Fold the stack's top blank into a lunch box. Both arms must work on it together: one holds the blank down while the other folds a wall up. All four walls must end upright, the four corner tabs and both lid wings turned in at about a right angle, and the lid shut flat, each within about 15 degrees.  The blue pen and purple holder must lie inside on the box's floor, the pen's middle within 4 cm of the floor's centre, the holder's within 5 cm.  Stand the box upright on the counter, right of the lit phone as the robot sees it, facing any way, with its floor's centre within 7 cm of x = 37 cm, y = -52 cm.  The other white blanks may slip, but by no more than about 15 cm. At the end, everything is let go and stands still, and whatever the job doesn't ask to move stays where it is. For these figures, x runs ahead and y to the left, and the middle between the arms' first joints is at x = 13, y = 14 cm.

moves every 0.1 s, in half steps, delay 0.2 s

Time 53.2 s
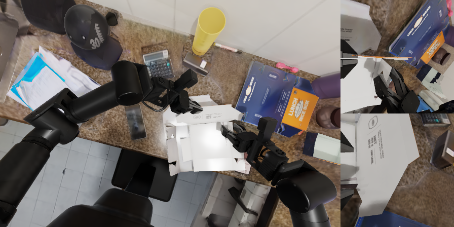C589 R561661238469583547595530509056e585586137 L530653254581551470501447415003e411618241

R493502498
R496502499
R497502499
hold
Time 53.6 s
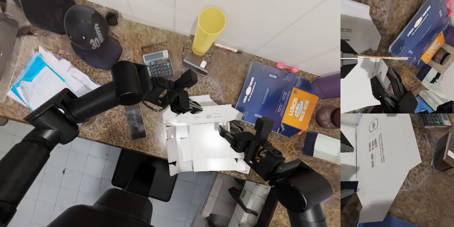C589 R559662237469583547595530510056e585587136 L530653254581551470501447415003e411618241

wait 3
R509500471
R520498444
R523502436
R534504441
R548500446
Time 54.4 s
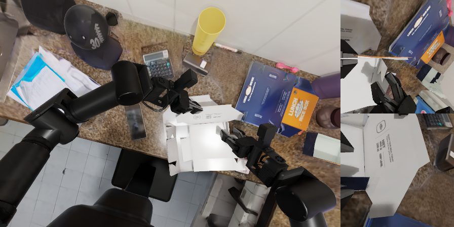C589 R561661231469582547595530510056e583585131 L530653254581551470501447415003e411618241

R548500457
R551508464
R560516467
R546512479
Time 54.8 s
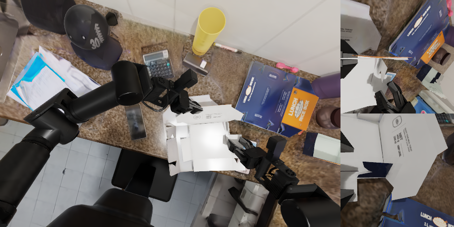C589 R569661222468582547595531511056e579585122 L530653254581551470501447415003e411618241

R524526485
R515542488
R486528484
R457498488
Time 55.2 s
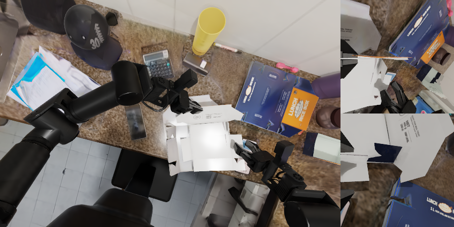C589 R577665218469582547595530510056e578585119 L530653254581551470501447415003e411618241

R456474497
R468470499
R472474500e486514486
R469478496e484516487
